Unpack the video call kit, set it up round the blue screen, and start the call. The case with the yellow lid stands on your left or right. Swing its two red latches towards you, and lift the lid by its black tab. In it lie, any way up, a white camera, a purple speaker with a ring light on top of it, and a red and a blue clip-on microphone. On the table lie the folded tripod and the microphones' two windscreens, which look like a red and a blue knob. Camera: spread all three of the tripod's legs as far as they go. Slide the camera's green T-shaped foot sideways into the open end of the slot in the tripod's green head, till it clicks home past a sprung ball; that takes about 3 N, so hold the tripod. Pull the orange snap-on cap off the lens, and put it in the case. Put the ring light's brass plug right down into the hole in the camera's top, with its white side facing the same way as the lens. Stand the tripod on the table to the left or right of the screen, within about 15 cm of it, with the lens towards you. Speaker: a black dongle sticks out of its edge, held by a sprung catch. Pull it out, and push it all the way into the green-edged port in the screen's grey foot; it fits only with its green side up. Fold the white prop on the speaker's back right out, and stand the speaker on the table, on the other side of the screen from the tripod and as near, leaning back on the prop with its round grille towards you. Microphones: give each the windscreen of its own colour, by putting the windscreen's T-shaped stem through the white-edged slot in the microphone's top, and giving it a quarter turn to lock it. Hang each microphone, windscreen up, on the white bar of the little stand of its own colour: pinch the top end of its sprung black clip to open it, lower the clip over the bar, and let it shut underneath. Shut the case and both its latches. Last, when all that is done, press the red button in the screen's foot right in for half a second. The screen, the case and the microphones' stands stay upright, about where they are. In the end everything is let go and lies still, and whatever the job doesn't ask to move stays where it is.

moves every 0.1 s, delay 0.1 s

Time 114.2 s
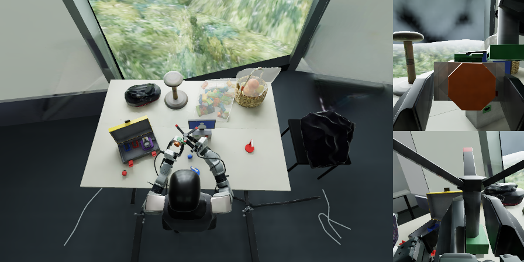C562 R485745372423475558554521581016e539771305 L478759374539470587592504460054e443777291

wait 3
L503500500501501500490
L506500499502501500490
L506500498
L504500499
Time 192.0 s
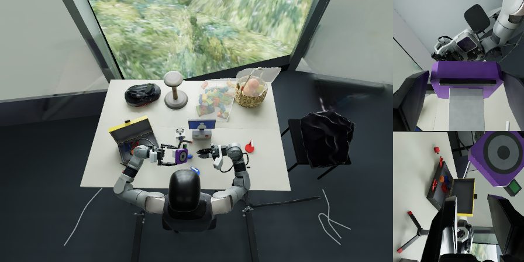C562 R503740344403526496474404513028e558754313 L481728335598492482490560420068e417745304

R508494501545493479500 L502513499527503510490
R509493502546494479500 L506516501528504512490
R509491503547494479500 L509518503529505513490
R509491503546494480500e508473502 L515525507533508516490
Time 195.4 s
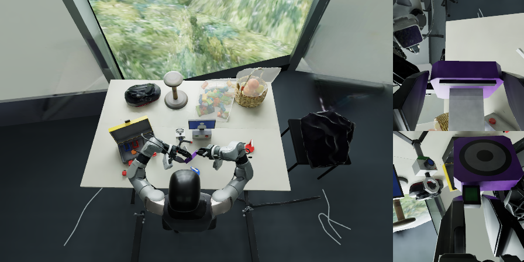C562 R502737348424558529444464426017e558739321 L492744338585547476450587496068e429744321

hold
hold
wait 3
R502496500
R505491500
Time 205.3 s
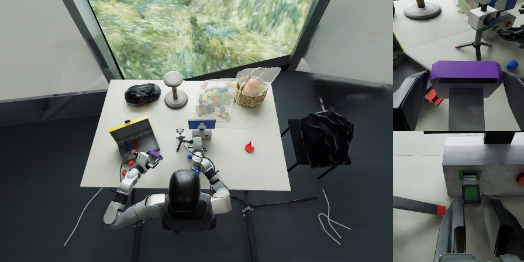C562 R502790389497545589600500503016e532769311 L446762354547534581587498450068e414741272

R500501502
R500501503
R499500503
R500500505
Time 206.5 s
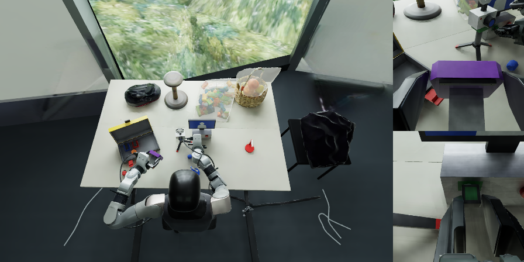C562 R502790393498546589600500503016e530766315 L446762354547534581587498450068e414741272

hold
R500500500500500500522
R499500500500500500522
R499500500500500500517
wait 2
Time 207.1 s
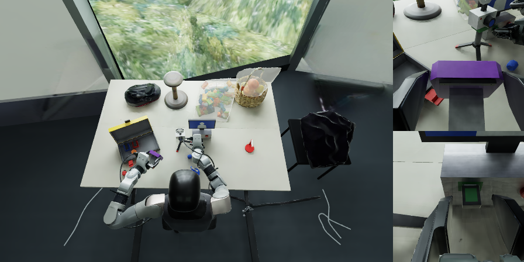C562 R502790393498546589600500503037e530767315 L446762354547534581587498450068e414741272

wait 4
R500496493
R501493486
R500489476
R500486471
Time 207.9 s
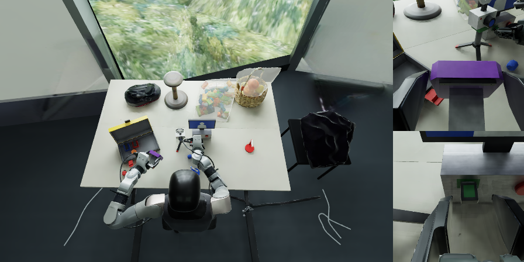C562 R502789390499545589600499502037e531768313 L446762354547534581587498450068e414741272

R498489479
R497494490
R498500497
R500502498
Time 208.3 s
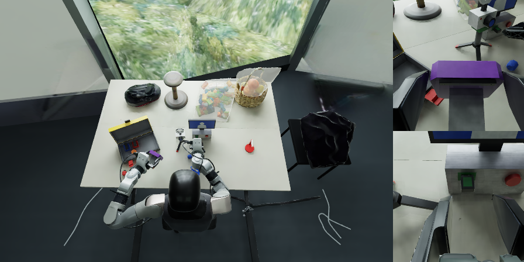C562 R502785384499544590600499502037e533770310 L446762354547534581587498450068e414741272

R500502498
R499502498
R500502499
R500502499
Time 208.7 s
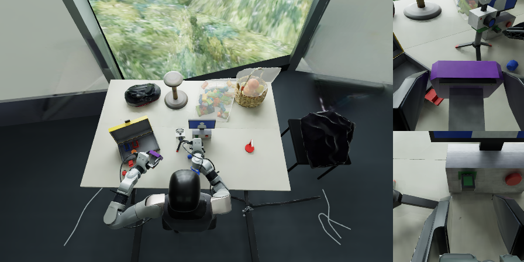C562 R502785384498545589600499502037e533770310 L446762354547534581587498450068e414741272

hold
hold
hold
hold
R500497492502490497540 L508500501501504502490
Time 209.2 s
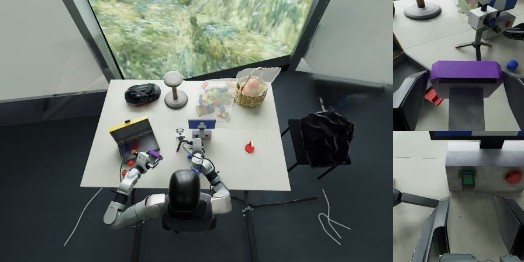C562 R502785384498545589600499503037e534769309 L446762354547534581587498450068e414741272

R501493485504480495540 L515501501502509503490
R500486474508465491531 L528502502505517506490
R495482467510455490512 L536504502507522507490
R494481462511450488500 L544507502508526509490
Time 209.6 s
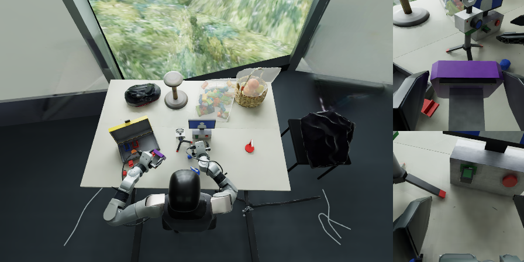C562 R505784379478542588595489529080e546767307 L453762355557533576579505439068e413741276

R492479462511449490500 L547510501507529510490
R496479464512449489500 L555513500508534512490
R500480466512450489500 L561517500508537513490
R504485473511456490500 L568521499509542516490
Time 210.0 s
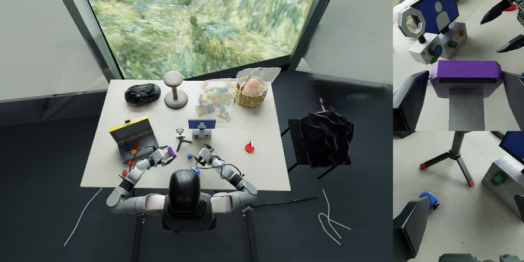C562 R504778365434540564558472577081e565754302 L472761357578531554549524416068e414744291

R509489480511462491500 L571525499509544519490
R510494491508475494500 L559524499508538518490
R512498500506486496500 L546521500506531516490
R509499504503495498500 L522514500503517510490
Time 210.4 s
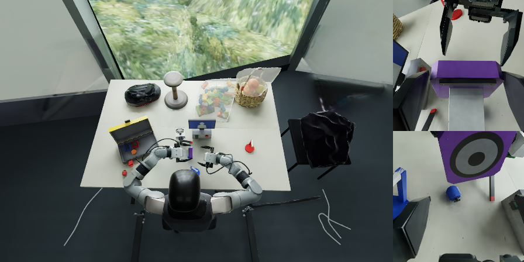C562 R505775358416541536518460590081e568748302 L496766356590541515497539408068e425752312

R506497505 L509506501502507505490
R504496505
R504496506 L502497501
R504496506 L502496501
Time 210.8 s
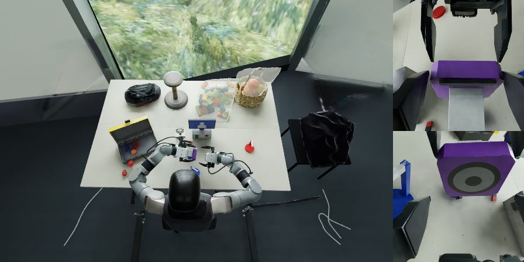C562 R506776358415542532514460590081e568748302 L500770356588547506485539409068e430752318

R504497506 L502496501
R503496505 L502496501
R502497504 L502496501
R502498502 L502498500
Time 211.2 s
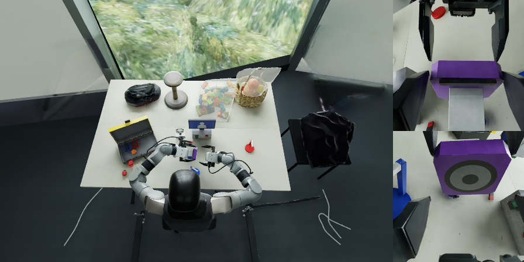C562 R507775359416542534515459590081e568748302 L500769356588547506485540410068e430752318

hold
hold
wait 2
R491506502
R481510505501500500500
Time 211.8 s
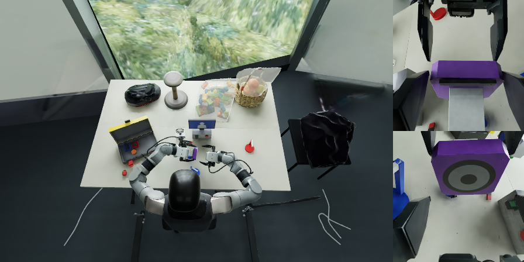C562 R507775359416541534515458589081e567748303 L500769356588547506485541410068e430752318

R477513507
R480514507
R489510504
R495507502
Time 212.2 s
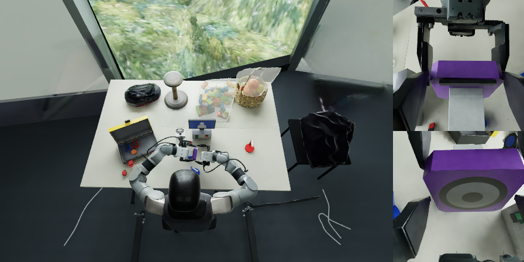C562 R500778361415541534515457589081e564752306 L500769356588547506485541410068e430752318

R499503500
R499502500
R498501499
R498501499
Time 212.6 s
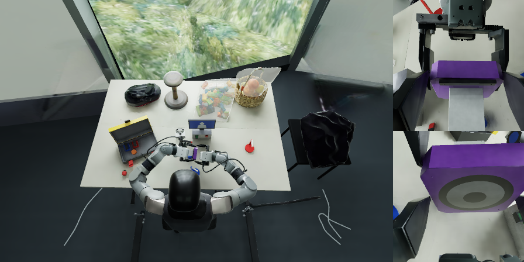C562 R499779362416541535515457589081e563752307 L500769356588547506485541410068e430752318

hold
hold
hold
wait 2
R500499500500500500460
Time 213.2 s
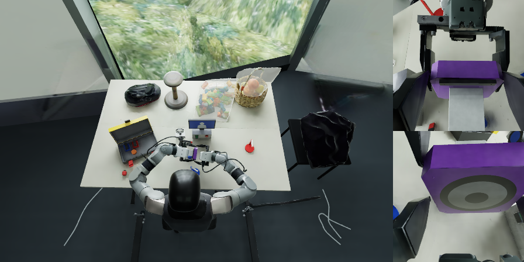C562 R499779362416542535515457589081e563753307 L500769356588547506485541410068e430752318

R500499500500500500460
R500500499500499500460
R500500499500499500460
R500500500500499500460
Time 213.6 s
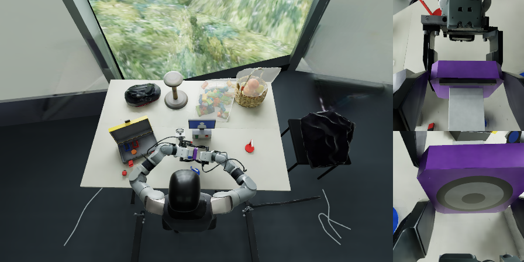C562 R499779362416541535516457589068e563752307 L501769356588547506484540410068e430752318

hold
hold
hold
hold
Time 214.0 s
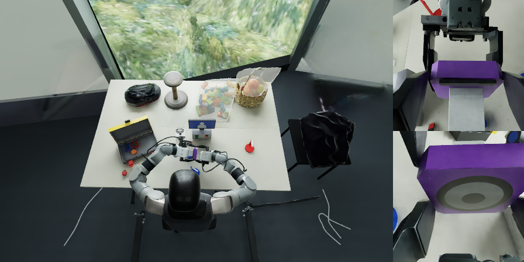C562 R499779362416541535516457589068e563752307 L501769356588547506485541410068e430752318

L499499500500500500514
L499500500500500500512
L499500500500500500510
R500499502
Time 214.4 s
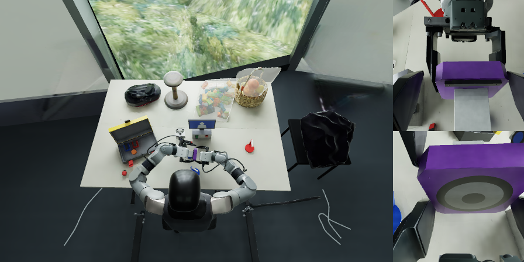C562 R499779361416542533513457589068e563752307 L501768356588546506485541410078e430752318

R500499502
hold
hold
hold
